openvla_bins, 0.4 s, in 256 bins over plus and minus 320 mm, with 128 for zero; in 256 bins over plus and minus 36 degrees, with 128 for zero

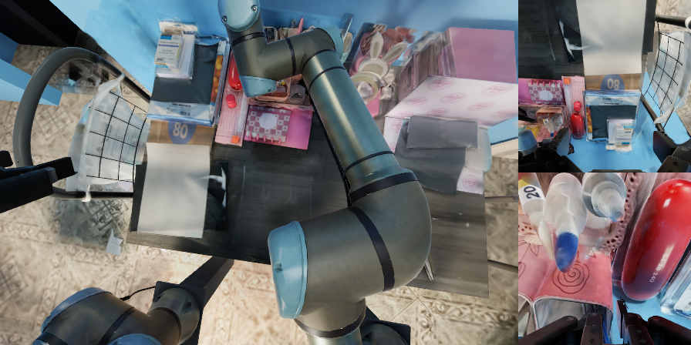R -18 -417 658, 6 -38 92, -99 6 8, 16. L -293 -15 276, 13 -34 93, -99 -12 9, 88. Camera 688, -7 -16 -98

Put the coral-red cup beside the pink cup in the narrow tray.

128 132 119 128 128 128 69 128 128 128 128 128 128 255
